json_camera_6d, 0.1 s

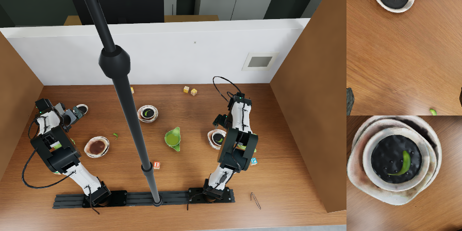R 271 88 971, -2 55 83, 80 51 -32, 100. L -521 25 1007, 9 1 100, 74 -67 -6, 99. Camera 995, 2 -56 -83
{"right": {"position": [0.271, 0.088, 0.971], "rotation": [0.605, -0.655, 0.452, 0.796, 0.514, -0.321], "gripper": 0.100}, "left": {"position": [-0.521, 0.025, 1.007], "rotation": [-0.665, -0.743, 0.067, 0.741, -0.669, -0.056], "gripper": 0.099}}

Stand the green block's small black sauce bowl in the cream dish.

{"right": {"position": [0.271, 0.088, 0.971], "rotation": [0.605, -0.656, 0.451, 0.796, 0.514, -0.321], "gripper": 0.100}, "left": {"position": [-0.541, -0.002, 1.020], "rotation": [-0.608, -0.793, 0.023, 0.794, -0.608, 0.025], "gripper": 0.101}}
